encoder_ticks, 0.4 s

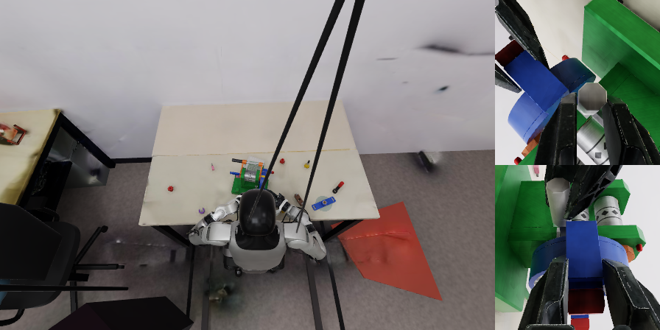R joints 5 -36 14 -15 -65 -33 -13, 245 -50 95, 63 77 0, 0 0 100, 22. L joints -12 40 -30 -41 81 -21 -44, 242 7 83, 62 -61 -50, 13 70 -70, 16. Camera -179 24 1119, 49 2 -87, 1 -100 -1
2102,1642,2205,1879,1307,1668,1904,22,1915,2507,1711,1581,2966,1807,1545,16

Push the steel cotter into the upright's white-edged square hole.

2102,1642,2205,1879,1307,1668,1904,0,1872,2495,1714,1623,2942,1801,1550,0
